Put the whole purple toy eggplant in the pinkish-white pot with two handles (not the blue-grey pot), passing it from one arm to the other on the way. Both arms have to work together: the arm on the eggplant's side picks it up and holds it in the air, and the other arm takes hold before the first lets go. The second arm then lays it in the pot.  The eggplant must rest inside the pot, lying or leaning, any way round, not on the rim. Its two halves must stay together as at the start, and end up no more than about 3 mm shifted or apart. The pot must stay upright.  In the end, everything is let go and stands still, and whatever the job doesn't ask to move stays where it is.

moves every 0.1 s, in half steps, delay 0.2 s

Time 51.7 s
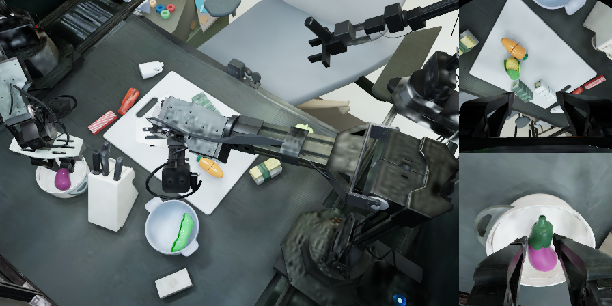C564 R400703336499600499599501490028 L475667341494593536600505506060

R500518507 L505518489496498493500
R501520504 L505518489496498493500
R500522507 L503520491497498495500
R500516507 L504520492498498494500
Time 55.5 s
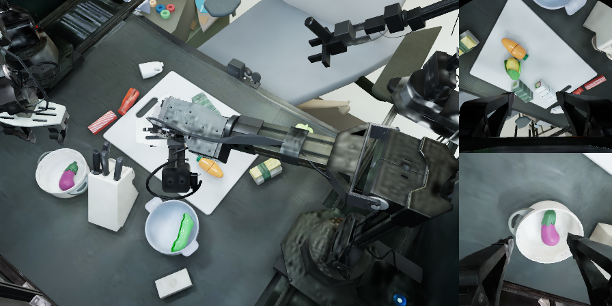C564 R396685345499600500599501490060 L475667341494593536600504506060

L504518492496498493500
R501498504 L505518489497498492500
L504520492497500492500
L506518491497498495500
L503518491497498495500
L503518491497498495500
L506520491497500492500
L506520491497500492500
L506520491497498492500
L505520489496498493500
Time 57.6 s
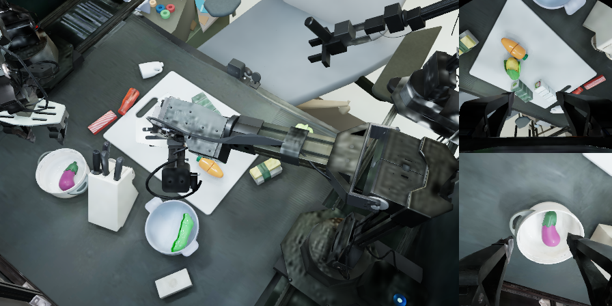C564 R396685345499600500599501490060 L475667341494593536600505506060

done
